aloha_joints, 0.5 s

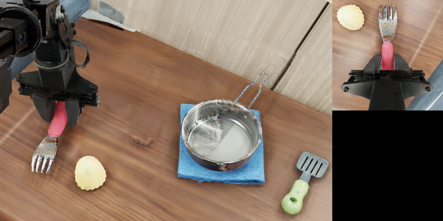R joints 24 28 1 0 61 3, 343 153 29, -3 0 -100, -33 95 1, 22. Camera 35 -181 579, 54 31 -78, 50 -86 0
[0.413, 0.487, 0.017, 0.006, 1.066, 0.061, 0.45]

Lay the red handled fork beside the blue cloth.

[0.403, 0.465, -0.041, 0.007, 1.136, 0.086, 0.00]
